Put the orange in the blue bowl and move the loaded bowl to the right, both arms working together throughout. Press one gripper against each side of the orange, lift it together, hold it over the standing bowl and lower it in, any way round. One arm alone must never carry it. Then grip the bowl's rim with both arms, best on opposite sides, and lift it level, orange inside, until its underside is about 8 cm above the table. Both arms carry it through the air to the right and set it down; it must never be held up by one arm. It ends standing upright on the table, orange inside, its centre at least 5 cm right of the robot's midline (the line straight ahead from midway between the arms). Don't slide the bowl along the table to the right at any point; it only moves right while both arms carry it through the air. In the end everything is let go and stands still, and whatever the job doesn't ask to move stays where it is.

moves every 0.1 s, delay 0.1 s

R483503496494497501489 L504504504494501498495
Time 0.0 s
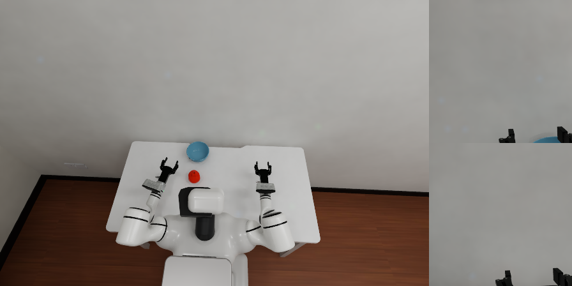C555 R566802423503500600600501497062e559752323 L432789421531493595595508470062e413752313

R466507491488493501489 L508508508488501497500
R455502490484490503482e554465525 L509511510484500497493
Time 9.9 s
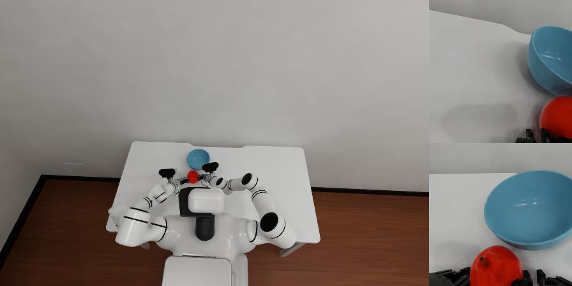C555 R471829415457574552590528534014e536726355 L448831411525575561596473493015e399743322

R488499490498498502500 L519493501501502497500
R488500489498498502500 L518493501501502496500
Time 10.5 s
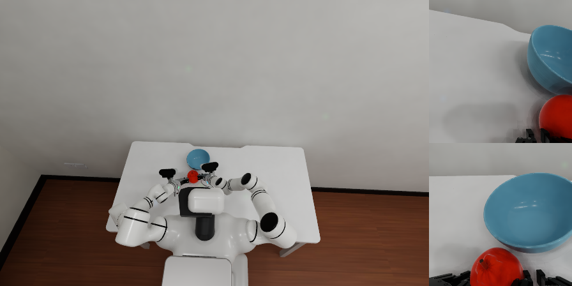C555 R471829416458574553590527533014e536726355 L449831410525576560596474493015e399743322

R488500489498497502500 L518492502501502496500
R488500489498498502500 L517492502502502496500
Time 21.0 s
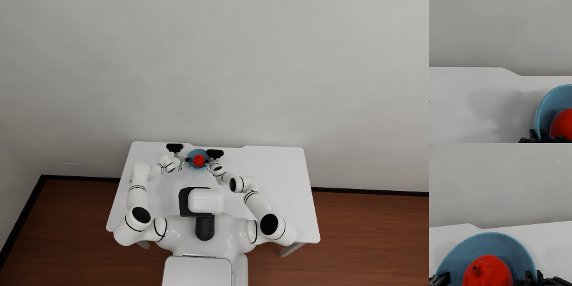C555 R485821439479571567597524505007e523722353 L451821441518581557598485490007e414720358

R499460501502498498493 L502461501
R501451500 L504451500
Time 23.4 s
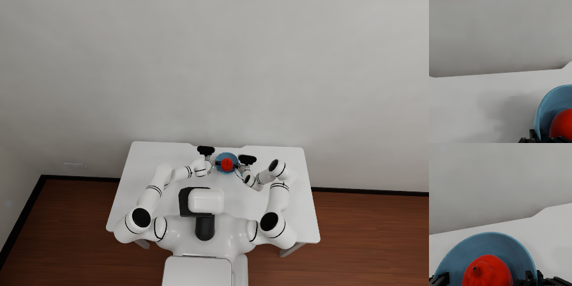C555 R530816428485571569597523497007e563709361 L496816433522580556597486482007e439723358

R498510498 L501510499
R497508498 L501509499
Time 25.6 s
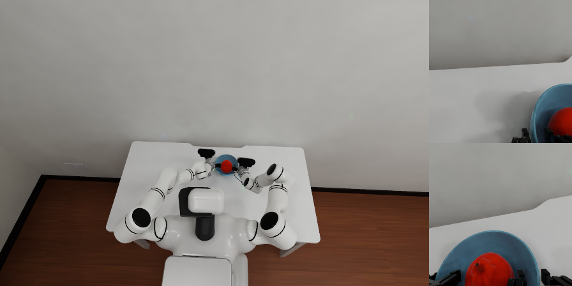C555 R529821426484571568597524498028e563713359 L496821431523580555597485482026e442725356

R508459478 L490457483
R511454477 L488453481
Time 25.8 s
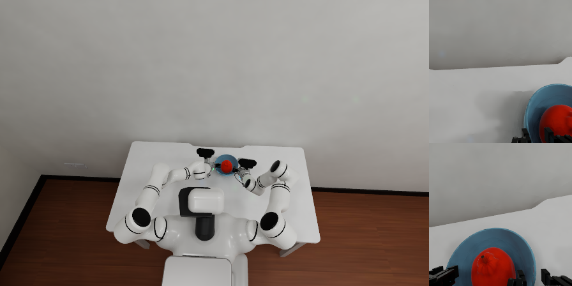C555 R529814421484571568597524498028e566707360 L495814427523580555597485482026e434721360

R508472488 L493471489
R505490500 L498491499
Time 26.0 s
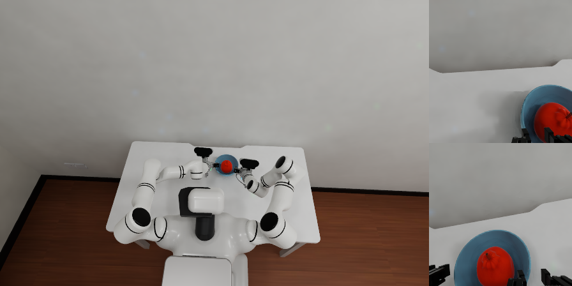C555 R531806416484571568597524498028e568701360 L493805424523580555597485481026e428718362

R502499501
hold
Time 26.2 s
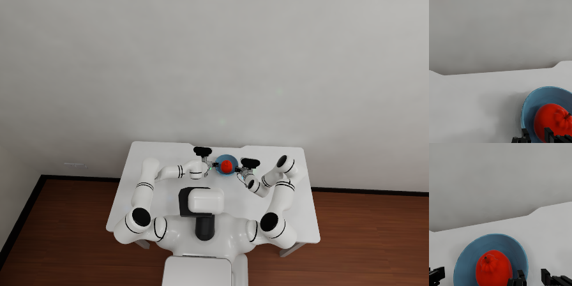C555 R531805416484571569597524497028e569699360 L492804424523580556597486481026e427717362

hold
hold
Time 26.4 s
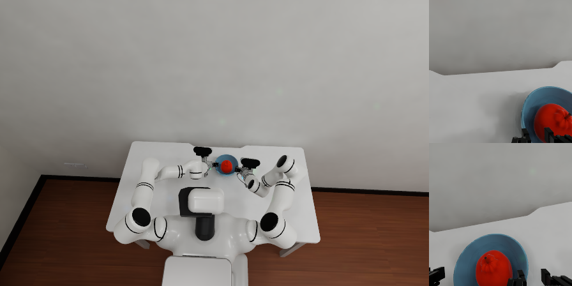C555 R532805416484571569597524497028e569699360 L492804424523580556597486481026e427717362

hold
hold
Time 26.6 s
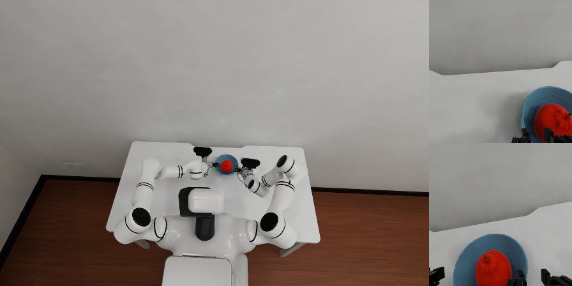C555 R532805416485571569597524497028e569699360 L492804424523580556597486481026e427717362

hold
hold
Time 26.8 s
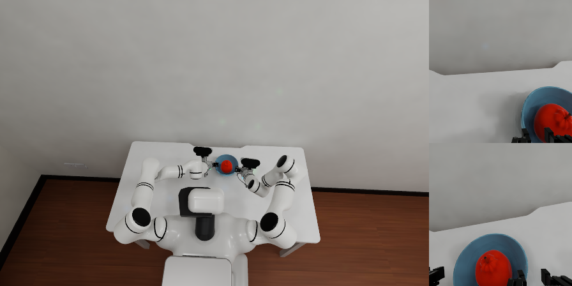C555 R532805416485571569597524497028e569699360 L492804424523580556597485481026e427717362

hold
hold
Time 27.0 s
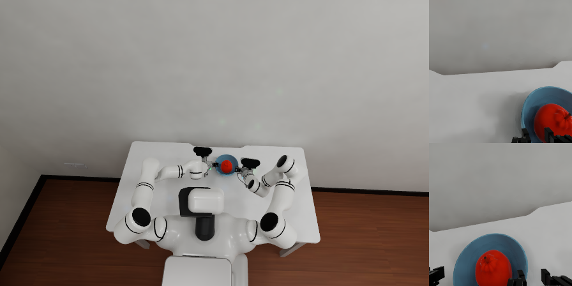C555 R532805416485571569597524497028e569699360 L492804424523580556597485482026e427717362

hold
hold
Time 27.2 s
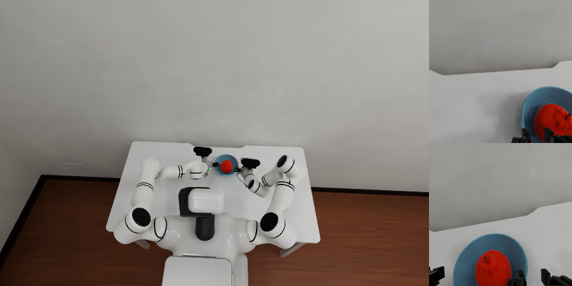C555 R532805416484571569597524498028e569699360 L492804424523580556597485481026e427717362

hold
hold
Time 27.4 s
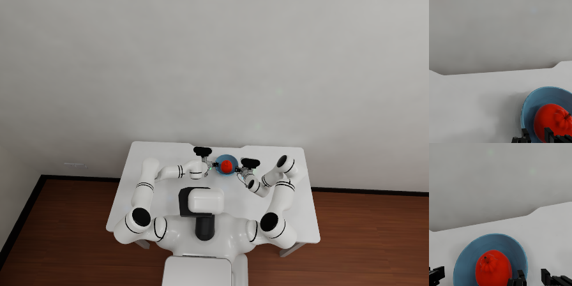C555 R532805416484571569597524498028e569699360 L492804424523580556597485481026e427717362

done
